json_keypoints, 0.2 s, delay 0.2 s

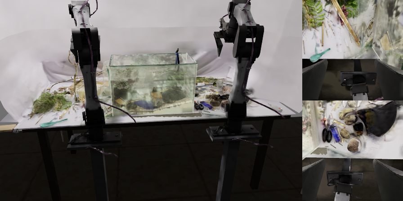R 277 -352 301, 47 1 -88, 1 -100 -1, 87. L 279 360 297, 46 1 -89, 3 -100 0, 87. Camera -911 157 578, 91 -9 -40, -10 -100 0
{"right": {"points": [220.8, -353.3, 406.9, 276.6, -298.1, 301.5, 277.6, -405.1, 300.3]}, "left": {"points": [223.4, 358.9, 403.9, 280.2, 306.7, 297.5, 277.3, 413.7, 297.3]}}

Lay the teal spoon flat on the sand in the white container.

{"left": {"points": [213.3, 392.3, 379.0, 263.9, 361.9, 271.8, 269.4, 410.3, 271.7]}}
